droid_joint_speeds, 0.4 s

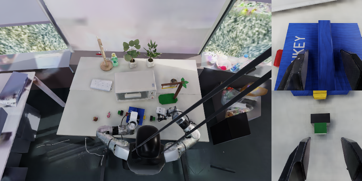R joints -56 -63 38 -16 29 49 61, 270 -97 74, 6 57 -82, 99 -14 -3, 40. L joints -50 60 -75 -37 -85 0 69, 283 76 45, 80 -10 -59, -13 -99 -1, 41. Camera -84 47 1137, 47 3 -88, 5 -100 -1

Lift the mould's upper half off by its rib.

[0.00, 0.00, 0.00, 0.00, 0.00, 0.00, 0.00, 0.52, -0.01, -0.01, -0.01, 0.00, 0.00, 0.00, 0.02, 1.00]
